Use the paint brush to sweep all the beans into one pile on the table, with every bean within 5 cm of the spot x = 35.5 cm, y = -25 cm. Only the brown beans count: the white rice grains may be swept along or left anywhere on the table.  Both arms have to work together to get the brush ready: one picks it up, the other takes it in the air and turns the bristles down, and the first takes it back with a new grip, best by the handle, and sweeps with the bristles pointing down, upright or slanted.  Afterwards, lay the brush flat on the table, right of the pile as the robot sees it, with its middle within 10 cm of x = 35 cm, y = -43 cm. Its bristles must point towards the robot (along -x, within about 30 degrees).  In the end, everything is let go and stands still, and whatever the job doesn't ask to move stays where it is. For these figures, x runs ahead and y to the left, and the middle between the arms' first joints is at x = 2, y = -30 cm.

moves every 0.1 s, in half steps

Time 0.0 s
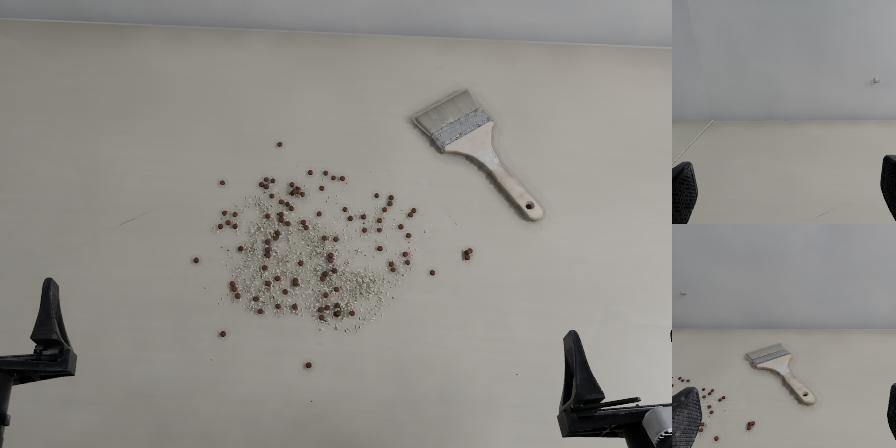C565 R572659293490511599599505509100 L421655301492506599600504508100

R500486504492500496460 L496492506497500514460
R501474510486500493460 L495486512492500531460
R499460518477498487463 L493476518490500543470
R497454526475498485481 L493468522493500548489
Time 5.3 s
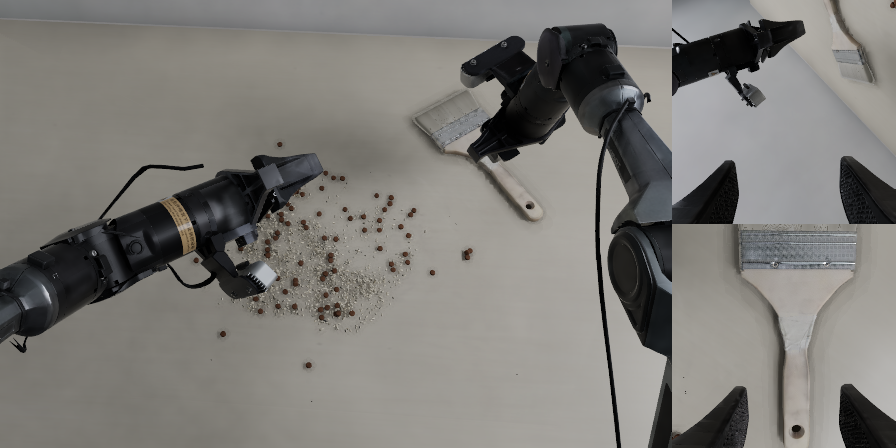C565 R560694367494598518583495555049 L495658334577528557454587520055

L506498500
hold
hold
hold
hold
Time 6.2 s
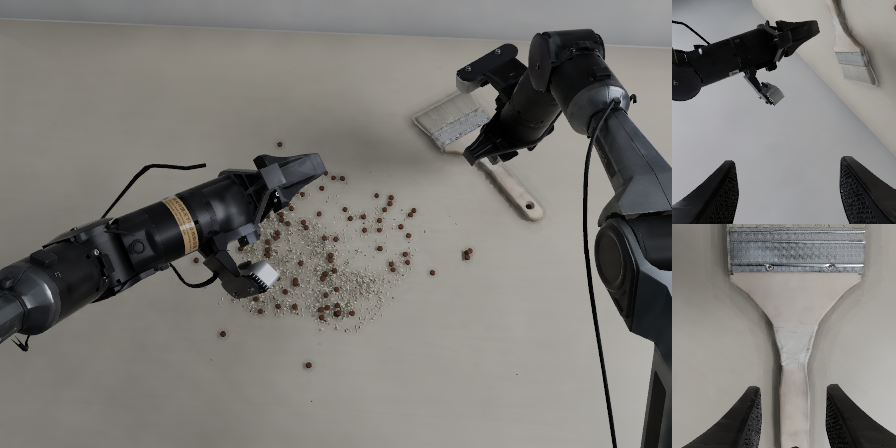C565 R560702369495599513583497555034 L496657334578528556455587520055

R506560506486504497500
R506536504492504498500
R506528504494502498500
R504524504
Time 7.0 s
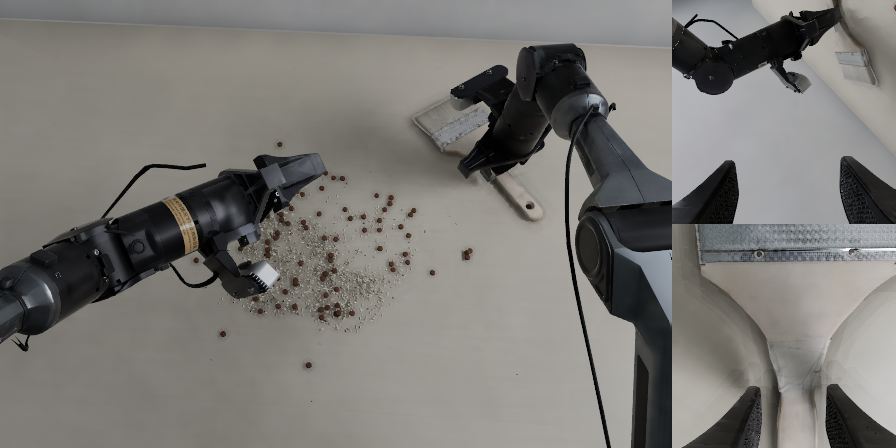C565 R561712369495600506584501554034 L496657334578528556455587520055

R502518504
R502522504
R502518504
R502514504
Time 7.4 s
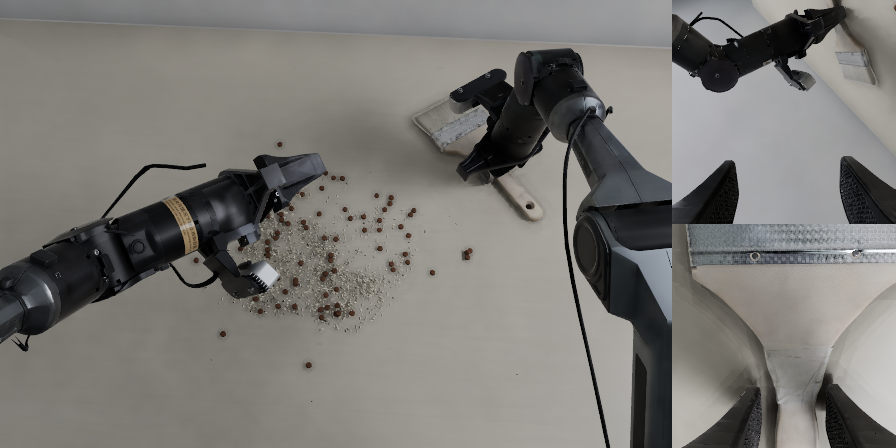C565 R561715369495600506584501554034 L496657334578528556455587520055

R502508502
R502506502500502498466
R502504502500502498466
R502504502500502500480
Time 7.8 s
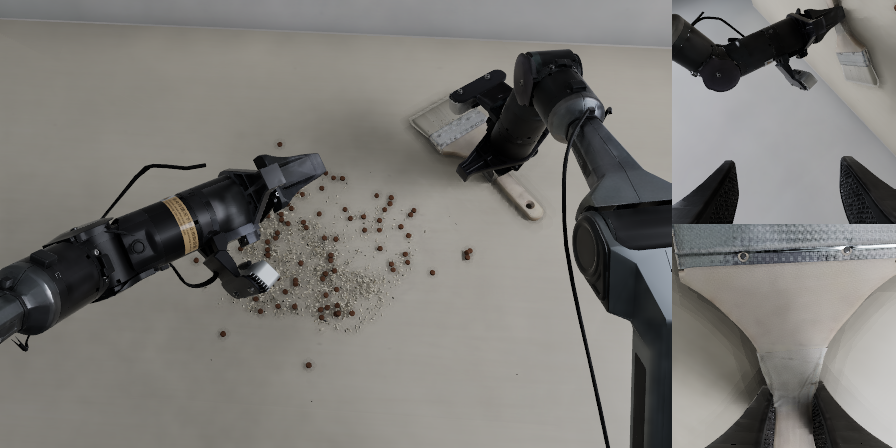C565 R561715369495600506584501554020 L496657334578528556455587520055

R502504502500502500481
R500504502500502500481
R502502502
hold
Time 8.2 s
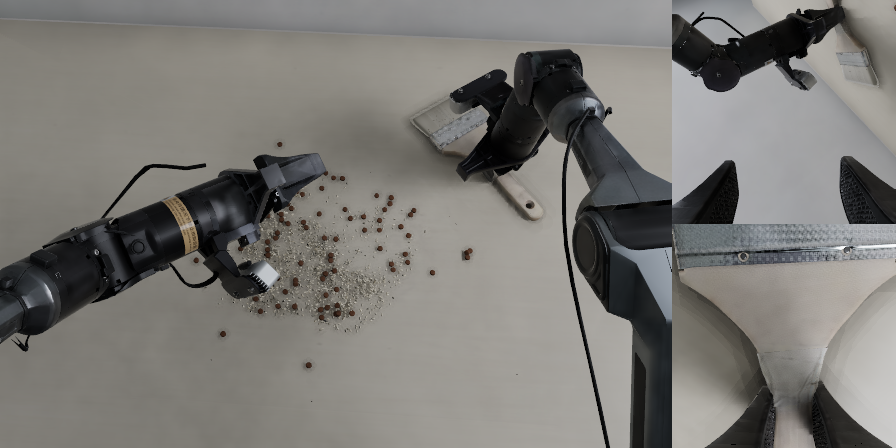C565 R561715369496600506584501554020 L496657334578528556455587520055

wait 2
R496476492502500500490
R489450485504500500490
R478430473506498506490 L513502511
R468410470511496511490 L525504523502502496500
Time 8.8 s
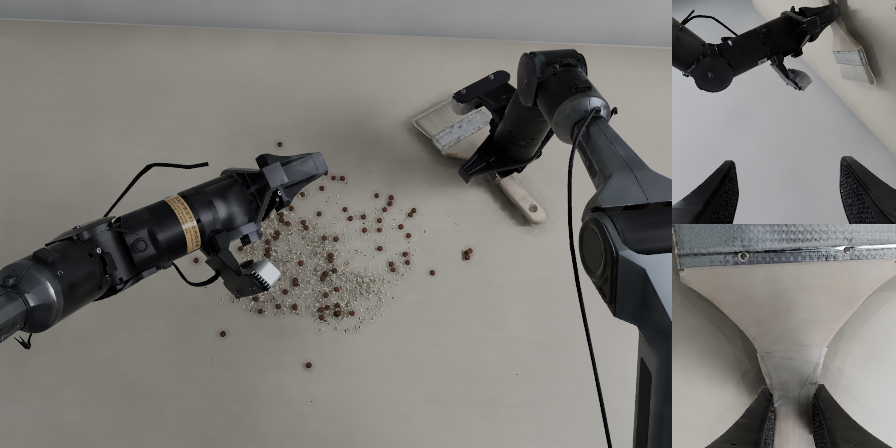C565 R561711366495600505585501553020 L497658335578528556455587520055

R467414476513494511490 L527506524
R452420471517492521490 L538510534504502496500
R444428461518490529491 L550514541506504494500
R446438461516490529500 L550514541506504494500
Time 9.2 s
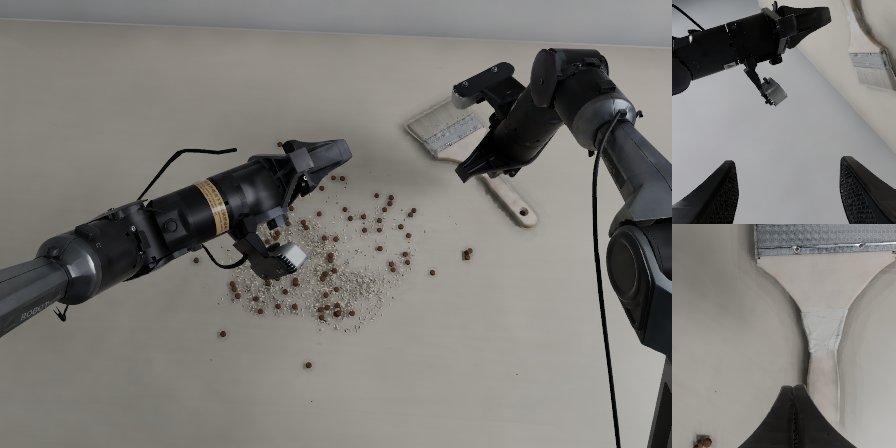C565 R554700360484598512583507555000 L504660340580525555458588521055

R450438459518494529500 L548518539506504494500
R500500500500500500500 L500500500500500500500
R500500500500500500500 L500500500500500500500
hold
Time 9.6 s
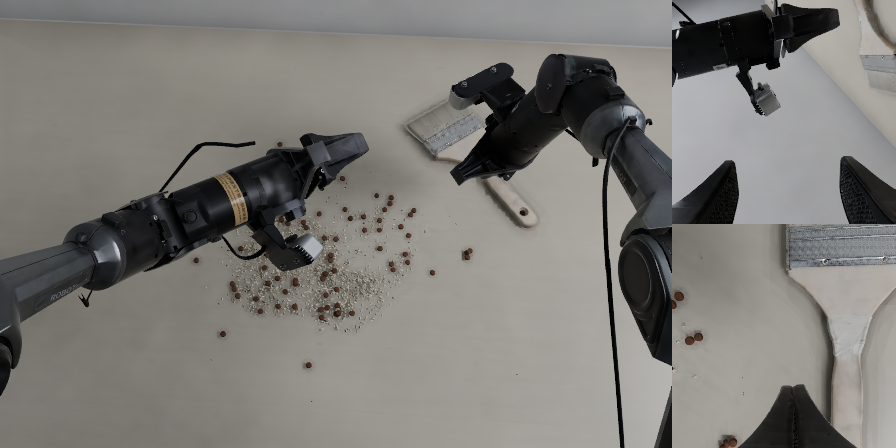C565 R552699359479597514583510555000 L508661343581523554460589523055

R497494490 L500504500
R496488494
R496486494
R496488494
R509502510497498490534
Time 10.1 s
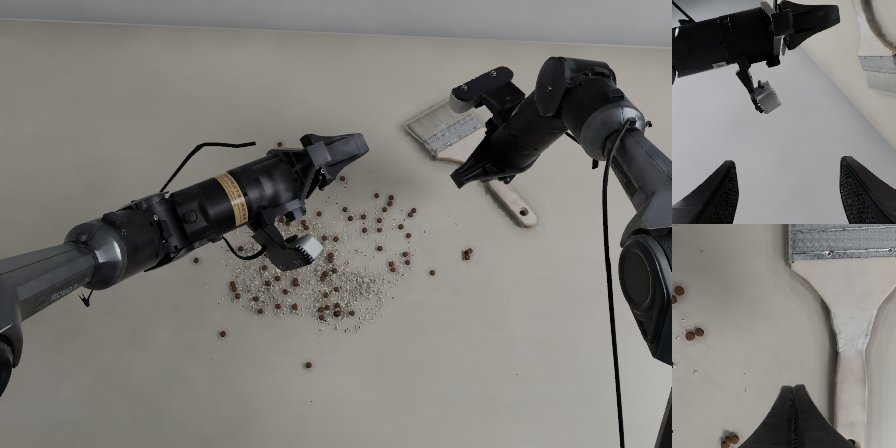C565 R552699358479597513583511555000 L508662343581523554460589523055

R524518527493500478534
R532534538490500471524
R536548532486500469506
R525540519489500477500
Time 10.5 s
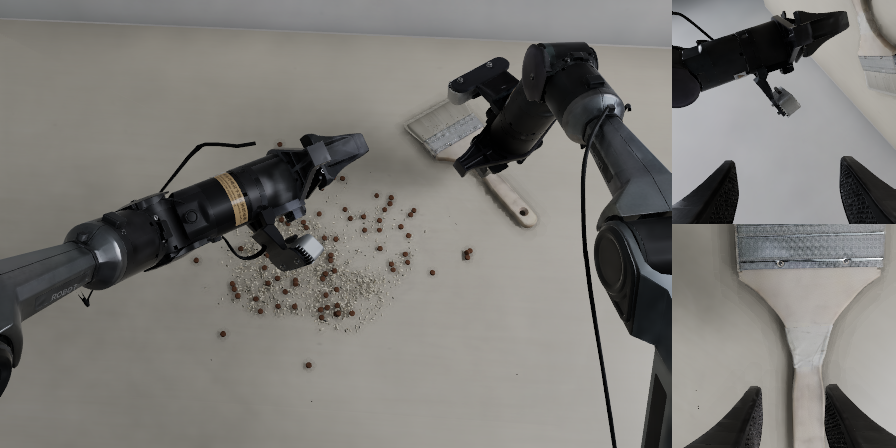C565 R557704365491599510584502555033 L508662343581523554460589523055

R512534507491500486500
R504532502494500492500
R500522500496500494500
R498522500496500496500
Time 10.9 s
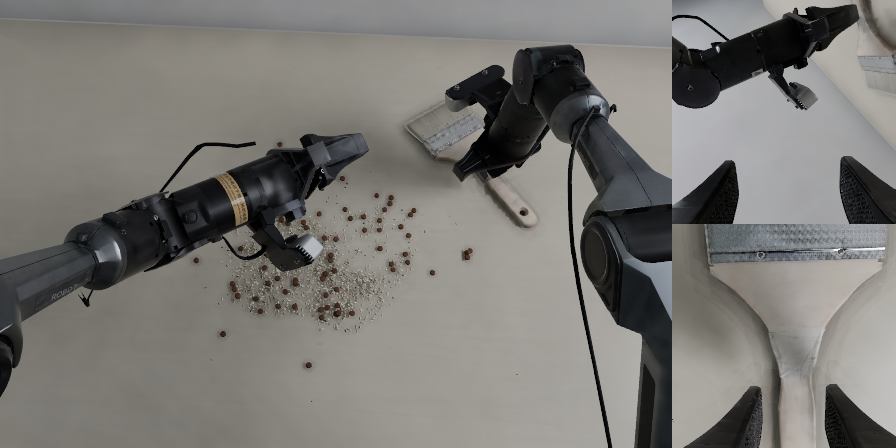C565 R558709366495600507584500555033 L508662343581523554460589522055

R498522500
R498522500
R498516500498498498500
R498516500
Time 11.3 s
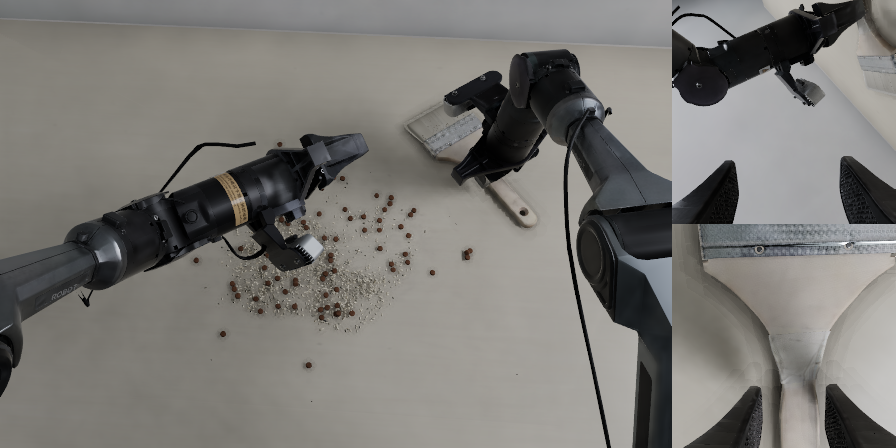C565 R558711365496600505584501554033 L508662343581523554459589522055

R498518502498498498500
R498520502
R496520504498500498500
R496514504
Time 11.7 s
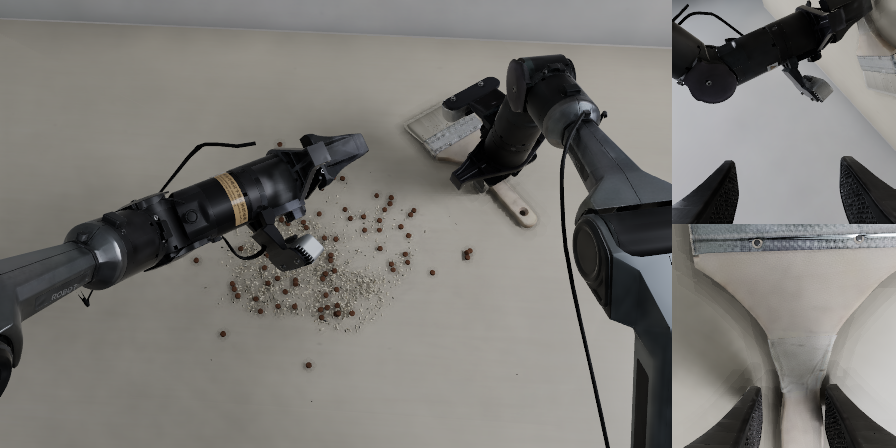C565 R558714365496600503584502554033 L508662343581524554459589522055

R496506504
R498502504
R498500504502498498466
R498500502500498498466
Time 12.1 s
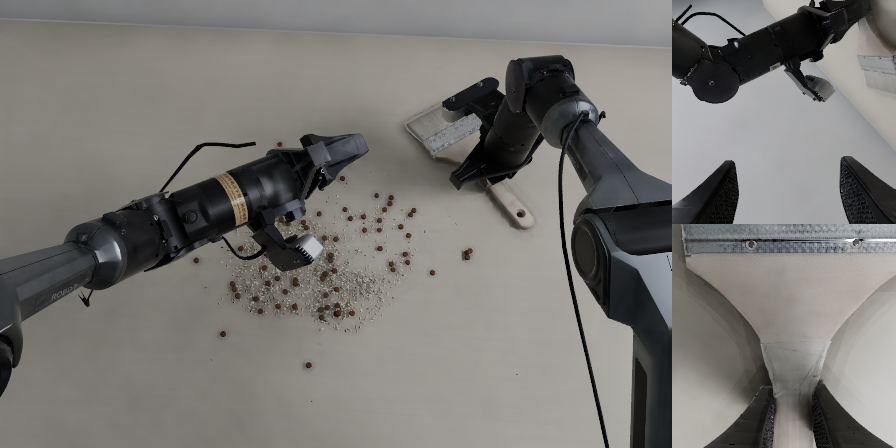C565 R558715365496600503584502554021 L508662343581524554459589522055

R498502502500498498480
R498502502500498498480
R498502500500500498480
hold
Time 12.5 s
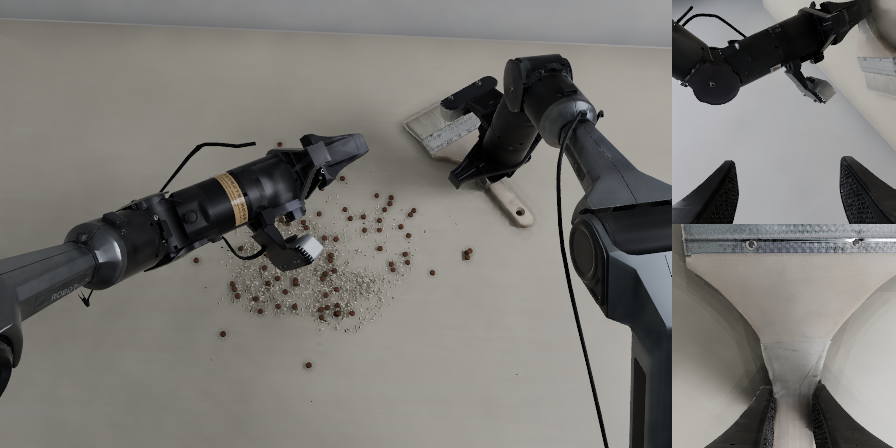C565 R558715366496600504584501555021 L508662343581524554459589522055

hold
hold
hold
R496476492502500500490
R493452484506500502490
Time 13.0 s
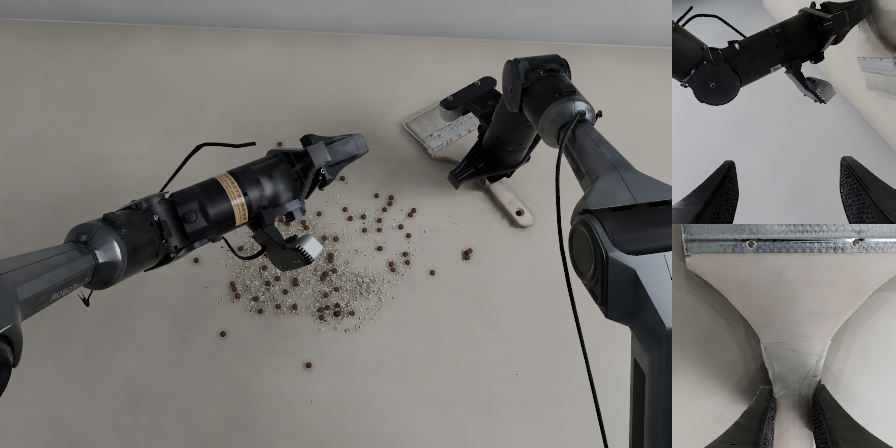C565 R558714365497600504584501555021 L508662343581524554459589522055

R485428475508498506490
R478408473513498511490
R479418483515498513490
R469426478515498523490
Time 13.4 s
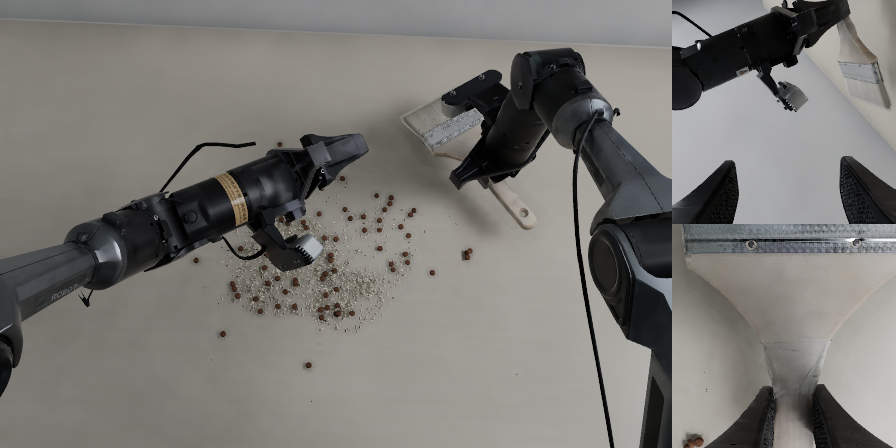C565 R555703360493600507583502555021 L508662343581524554459589522055

R460430468518496531490
R462440470516496531490
R466438470518498531490 L513508511
R474440473520502529490 L525516521502500498500
